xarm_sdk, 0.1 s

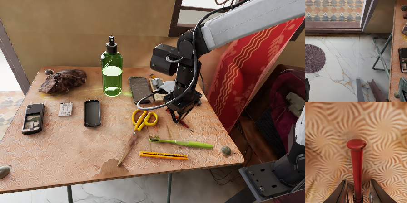R 227 -188 14, -9 -7 -99, 48 -88 2, 26. L 272 446 309, 46 0 -89, 2 -100 1, 98. Camera -84 33 402, 68 -27 -68, -24 -96 14
right.set_servo_cartesian([226.6, -187.8, 13.8, 178.9, 6.2, 28.4])
right.set_gripper_position(222)
left.set_servo_cartesian([272.0, 445.9, 308.6, 179.1, -27.6, 1.4])
left.set_gripper_position(849)

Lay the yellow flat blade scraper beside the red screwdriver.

right.set_servo_cartesian([227.8, -183.8, 50.3, 179.9, 6.3, 29.0])
right.set_gripper_position(223)
left.set_gripper_position(850)
